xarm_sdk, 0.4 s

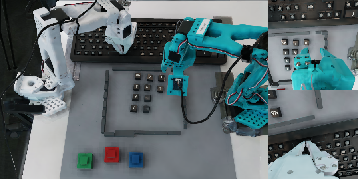R -147 -92 24, 0 0 -100, -15 -99 0, 0. L -73 51 58, -2 1 -100, 0 100 1, 26. Camera 228 -9 582, -42 -5 -91, -8 100 -1
right.set_servo_cartesian([-147.0, -91.8, 24.1, -180.0, 0.0, -8.5])
right.set_gripper_position(0)
left.set_servo_cartesian([-72.8, 50.6, 58.2, 179.6, -1.1, -179.9])
left.set_gripper_position(197)

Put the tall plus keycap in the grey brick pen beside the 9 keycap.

right.set_servo_cartesian([-147.0, -91.8, 24.1, -180.0, 0.0, -8.6])
left.set_servo_cartesian([-116.6, 93.5, 57.5, 179.5, -1.2, -178.7])
left.set_gripper_position(200)
